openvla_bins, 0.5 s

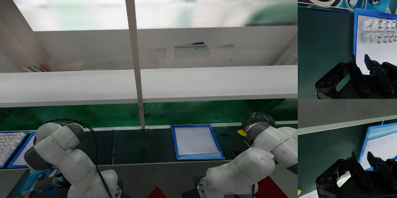R 738 470 1004, -41 27 87, -91 -23 -36, 35. L -770 424 1025, -44 67 60, -90 -29 -34, 28. Camera 1142, -1 -69 -72

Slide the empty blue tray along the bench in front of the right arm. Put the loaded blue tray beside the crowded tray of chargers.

128 128 128 128 128 128 103 128 128 128 128 128 128 83
